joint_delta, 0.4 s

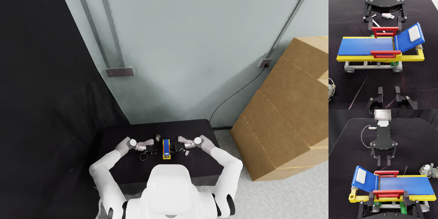R joints 63 40 -94 -63 57 -19 50, 459 -59 88, 6 91 -40, 100 -5 3, 57. L joints -76 38 112 -64 -55 -11 -50, 460 85 49, -1 -77 -64, -100 1 0, 24. Camera -58 14 1181, 67 -3 -74, -7 -100 -3

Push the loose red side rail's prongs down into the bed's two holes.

R497497498503500500501489 L500500500500500500500499
